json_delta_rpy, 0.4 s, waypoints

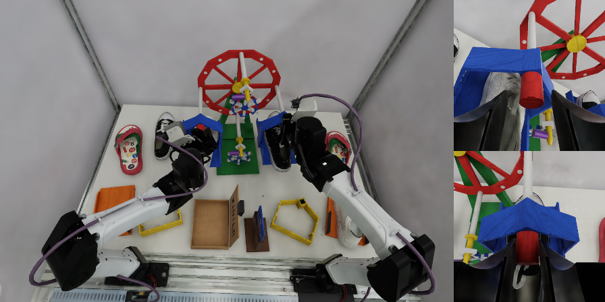R 407 -161 309, 96 8 -26, 9 -100 1, 26. L 374 117 295, 99 11 0, 9 -83 55, 50. Camera -127 33 931, 57 0 -82, 3 -100 3

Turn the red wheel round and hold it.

{"right": {"position": {"x": 0.0, "y": 0.0, "z": -0.1}, "rotation": {"roll": 0.3, "pitch": 0.0, "yaw": 0.0}, "grip": 0.00}, "left": {"position": {"x": -0.2, "y": -0.4, "z": 4.4}, "rotation": {"roll": -1.0, "pitch": -0.7, "yaw": 0.6}}}
